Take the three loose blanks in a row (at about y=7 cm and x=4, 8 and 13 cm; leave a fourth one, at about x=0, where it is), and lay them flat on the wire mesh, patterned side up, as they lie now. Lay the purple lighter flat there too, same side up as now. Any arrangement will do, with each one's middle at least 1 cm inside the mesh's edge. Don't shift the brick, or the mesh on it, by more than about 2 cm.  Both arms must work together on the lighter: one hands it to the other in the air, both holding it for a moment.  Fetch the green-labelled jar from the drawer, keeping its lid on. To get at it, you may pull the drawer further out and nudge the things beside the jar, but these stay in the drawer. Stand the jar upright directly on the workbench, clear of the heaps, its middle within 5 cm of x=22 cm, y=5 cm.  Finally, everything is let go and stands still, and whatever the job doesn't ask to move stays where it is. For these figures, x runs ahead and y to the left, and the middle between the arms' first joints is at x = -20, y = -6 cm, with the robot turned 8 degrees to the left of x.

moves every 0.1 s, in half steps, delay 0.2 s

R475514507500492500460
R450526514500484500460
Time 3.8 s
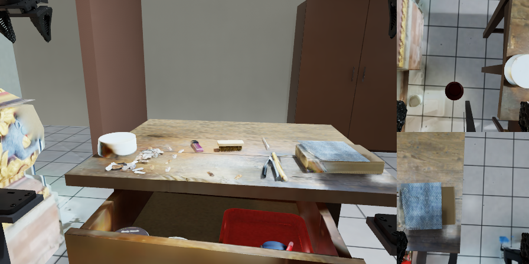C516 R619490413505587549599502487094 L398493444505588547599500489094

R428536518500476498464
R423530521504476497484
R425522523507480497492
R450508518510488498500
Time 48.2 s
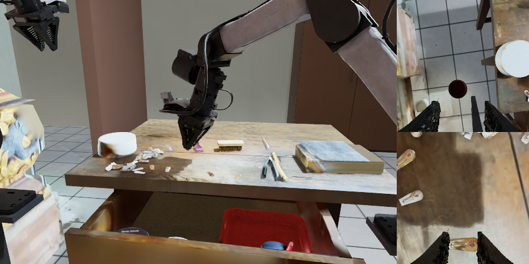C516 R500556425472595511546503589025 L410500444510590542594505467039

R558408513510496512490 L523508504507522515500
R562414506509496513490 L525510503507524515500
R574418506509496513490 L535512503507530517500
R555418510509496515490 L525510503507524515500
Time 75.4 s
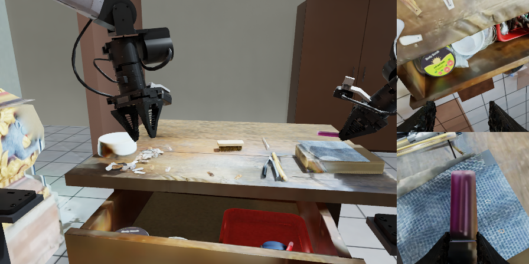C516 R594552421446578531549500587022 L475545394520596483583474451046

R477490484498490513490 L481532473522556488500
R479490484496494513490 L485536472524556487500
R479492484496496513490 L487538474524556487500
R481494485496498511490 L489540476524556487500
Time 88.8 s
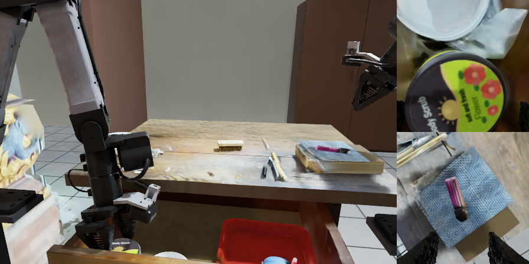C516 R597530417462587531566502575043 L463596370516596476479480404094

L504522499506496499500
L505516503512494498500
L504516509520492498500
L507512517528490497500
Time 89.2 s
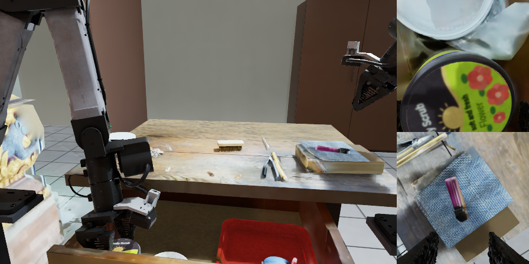C516 R597530417462587531566502575043 L463598370517596478479482404094

L510508519527490495500
L512506518527488493500
L510502510517490495500
L511500504509492494500
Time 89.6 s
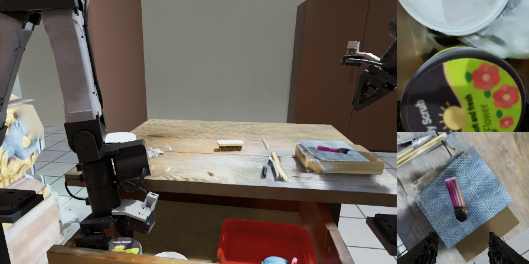C516 R597530417462587531566502575043 L462600373517598492480495402094

L510500500503494495500
L509500496501494496500
L511500496501494496500
L511500496499496496500
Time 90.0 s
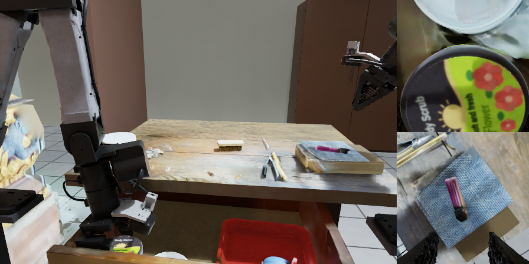C516 R597530417462587531566502575043 L462600374518598496482499402094

L509500496
L507500495
L507500495
L505500495
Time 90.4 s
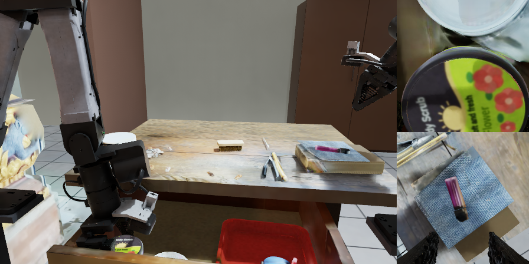C516 R597530417462587531566502575043 L463600374519598497483500401094

L501500496
L501500496
L501502496
L501502496
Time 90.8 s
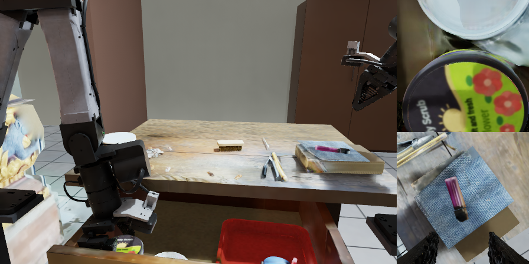C516 R597530417462587531566502575043 L464600374520598497484501401094

L499502496
L499500496
L499500496
L499502496
L499502496
L499502496
L499502496498500500480
L499502496498500500480
L498504502502500500487
L499504504502500500488
L499476506502500502488
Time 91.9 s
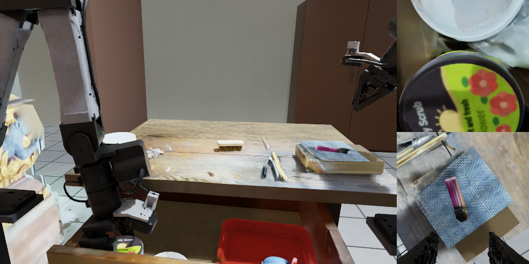C516 R597530417462587531566502575043 L464599373520598495483499401088

L500450508
L500420510
L503400514
L501394518504496501490
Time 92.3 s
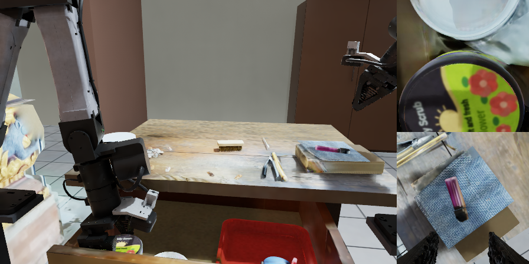C516 R597530417462587531566502575043 L464595373520598494483498401088

L496396519505492505490
L488384525506484509490
L485372529504474509490
L485362538504464509490
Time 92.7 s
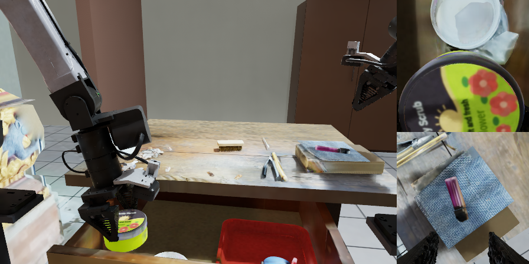C516 R597530417462587531566502575043 L467579373524597494483498401088

L480364545504458511490
L478386555505456513490
L478406565505456513490
L483432583507458513490
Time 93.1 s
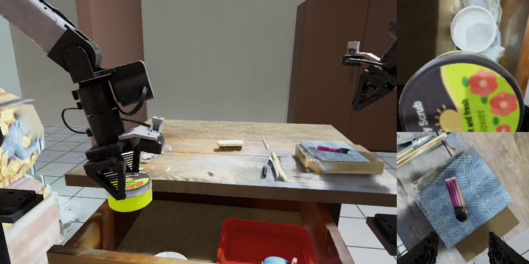C516 R597530417462587531566502575043 L470559377526597496499496400088

L492444595508460511490
L495462578510470508490
L499482582510474508490
L500492586508476509490
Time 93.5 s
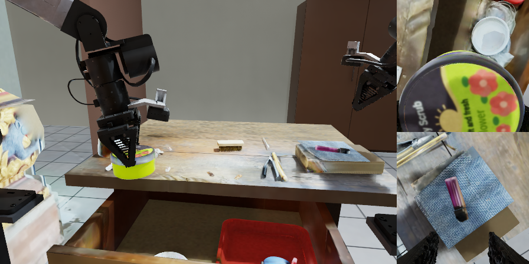C516 R597530417462587531566502575043 L472550388524597500518495402088

L509492602509472506490
L517488611511472504490
L519488608511476504490
L521490610511476504490
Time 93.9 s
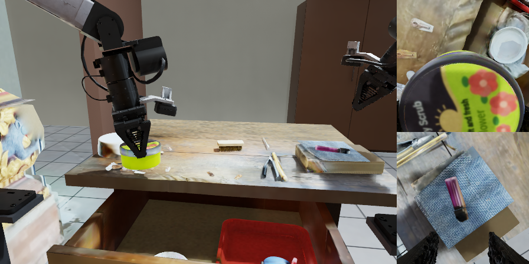C516 R597530417462587531566502575043 L473551400521598501531495405088

L510490584511482504490
L508490582511482504490
L511488588511480504490
L516488607511476504490
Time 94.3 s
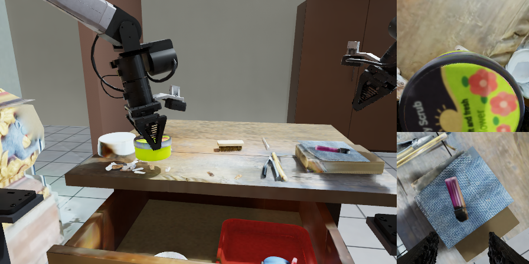C516 R597530417462587531566502575043 L477552411520598503540495408088

L507490588511480506490
L502492583509478506490
L502492585510476508490
L509492602509472506490
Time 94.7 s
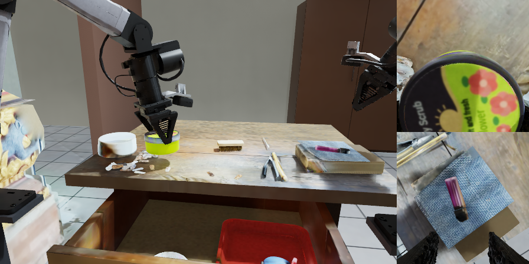C516 R597530417462587531566502575043 L482553423521598505548495412088

L498494586509476506490
L493494581508476509490
L492492575508478511490
L499492580508478509490
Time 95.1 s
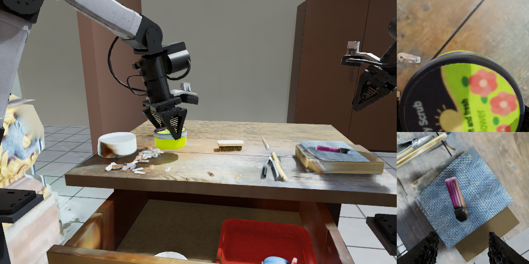C516 R597530417462587531566502575043 L485554434521597507556494417088

L492494575508478511490
L483494560506482511490
L481492550506484511490
L480492547508486511490
